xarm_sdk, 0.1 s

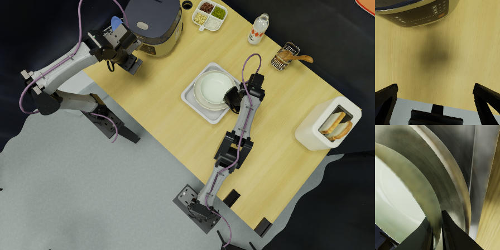R 446 -82 56, -7 46 -88, -9 -88 -46, 9. L 250 317 202, 30 14 -94, 11 -99 -11, 89. Camera 76 -178 1072, 15 14 -98, 68 -74 0
right.set_servo_cartesian([446.4, -81.9, 55.8, -152.6, 5.9, -2.5])
right.set_gripper_position(85)
left.set_servo_cartesian([250.4, 317.0, 201.9, -173.2, -18.1, 4.4])
left.set_gripper_position(848)

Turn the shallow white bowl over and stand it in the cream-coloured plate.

right.set_servo_cartesian([444.5, -80.4, 59.2, -152.6, 5.9, -2.2])
right.set_gripper_position(0)
left.set_servo_cartesian([250.3, 316.7, 201.6, -173.2, -18.1, 4.5])
left.set_gripper_position(845)
